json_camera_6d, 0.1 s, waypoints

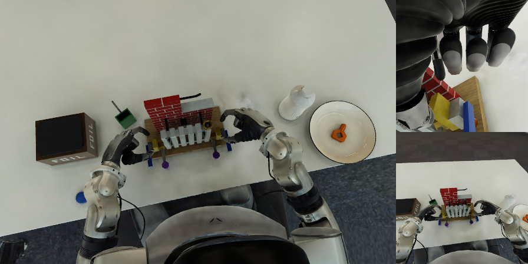R 71 -5 658, -70 31 64, 15 94 -29, 42, tips -9 -64 139, -9 -120 138, 3 -76 82, 19 -75 79, 34 -83 75. L -126 30 648, 69 4 73, -25 -92 29, 42, tips -13 70 134, -13 124 132, 1 81 78, 15 83 79, 31 83 74. Camera 718, 0 -28 -96
{"right": {"position": [0.071, -0.005, 0.658], "rotation": [0.694, 0.110, 0.712, 0.150, 0.944, -0.293], "gripper": 0.042, "thumb": [-0.009, -0.064, 0.139], "index": [-0.009, -0.120, 0.138], "middle": [0.003, -0.076, 0.082], "ring": [0.019, -0.075, 0.079], "little": [0.034, -0.083, 0.075]}, "left": {"position": [-0.126, 0.030, 0.648], "rotation": [-0.683, 0.378, 0.625, -0.247, -0.925, 0.289], "gripper": 0.042, "thumb": [-0.013, 0.070, 0.134], "index": [-0.013, 0.124, 0.132], "middle": [0.001, 0.081, 0.078], "ring": [0.015, 0.083, 0.079], "little": [0.031, 0.083, 0.074]}}

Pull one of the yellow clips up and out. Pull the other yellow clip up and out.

{"right": {"position": [0.061, -0.002, 0.670], "rotation": [0.690, 0.106, 0.716, 0.155, 0.945, -0.290], "gripper": 0.040, "thumb": [-0.009, -0.064, 0.139], "index": [-0.009, -0.120, 0.138], "middle": [0.003, -0.076, 0.082], "ring": [0.019, -0.075, 0.079], "little": [0.034, -0.083, 0.075]}, "left": {"position": [-0.117, 0.031, 0.660], "rotation": [-0.682, 0.376, 0.627, -0.247, -0.926, 0.287], "gripper": 0.039, "thumb": [-0.013, 0.070, 0.134], "index": [-0.013, 0.124, 0.132], "middle": [0.001, 0.081, 0.078], "ring": [0.015, 0.083, 0.079], "little": [0.031, 0.083, 0.074]}}
